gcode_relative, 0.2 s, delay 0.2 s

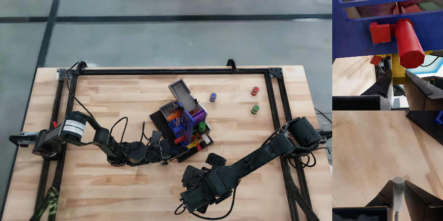R -125 -104 81, 28 11 -95, 87 -44 21, 11. L -22 -46 100, 18 -98 -4, -8 -6 100, 12. Camera -310 11 1041, 43 1 -90, 0 -100 -1

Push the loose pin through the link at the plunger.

T1 G91 G1 X7.4 Y9.6 Z8.1 A-0.9 B-4.9 C5.9 S0.0
T2 G91 G1 X0.0 Y0.0 Z0.0 A0.0 B0.0 C0.0 S0.0
